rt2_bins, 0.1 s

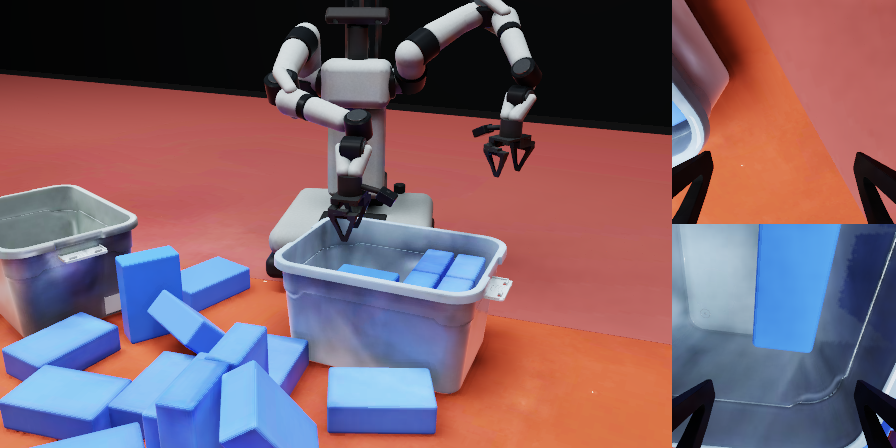R 540 53 333, -1 1 -100, 99 -14 -1, 89. L 245 429 416, 0 0 -100, -76 64 0, 89. Base. Camera 1973 255 875, -93 -15 -34, -16 99 0

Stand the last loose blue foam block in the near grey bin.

0 129 113 129 126 126 133 1 128 128 128 128 128 128 2 128 128 128
